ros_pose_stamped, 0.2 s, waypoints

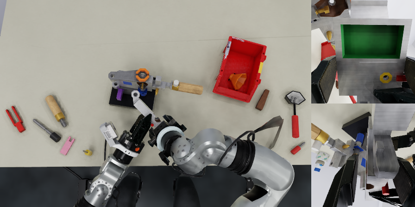R 265 -4 150, 49 30 -82, -72 67 -19, 38. L 284 26 145, 85 -45 25, -34 -11 94, 76. Camera 137 -6 823, 26 2 -97, 8 -100 0
right_pose: {position: {x: 0.2645, y: -0.0042, z: 0.1504}, orientation: {x: -0.406, y: 0.863, z: 0.030, w: 0.300}}
right_gripper: {position: 0.0377}
left_pose: {position: {x: 0.2841, y: 0.0262, z: 0.1452}, orientation: {x: 0.561, y: 0.244, z: 0.492, w: 0.619}}
left_gripper: {position: 0.0760}

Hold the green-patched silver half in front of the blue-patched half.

right_pose: {position: {x: 0.2636, y: -0.0052, z: 0.1484}, orientation: {x: -0.407, y: 0.863, z: 0.028, w: 0.298}}
right_gripper: {position: 0.0374}
left_pose: {position: {x: 0.2843, y: 0.0262, z: 0.1454}, orientation: {x: 0.561, y: 0.244, z: 0.492, w: 0.619}}
left_gripper: {position: 0.0620}
